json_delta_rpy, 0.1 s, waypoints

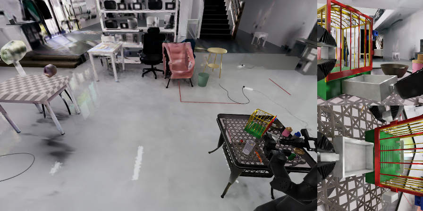R 349 -85 39, 75 32 -58, 39 -92 0, 16. L 414 40 100, 80 -60 0, 0 0 -100, 22. Camera -163 1197 1055, 77 -23 -59, -29 -96 0

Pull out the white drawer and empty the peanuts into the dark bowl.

{"right": {"position": {"x": 3.2, "y": 1.7, "z": -1.4}, "rotation": {"roll": 0.7, "pitch": -1.9, "yaw": 0.0}, "grip": 0.00}, "left": {"position": {"x": 0.0, "y": 0.0, "z": -0.4}, "rotation": {"roll": 0.1, "pitch": 0.1, "yaw": 0.1}, "grip": 0.00}}
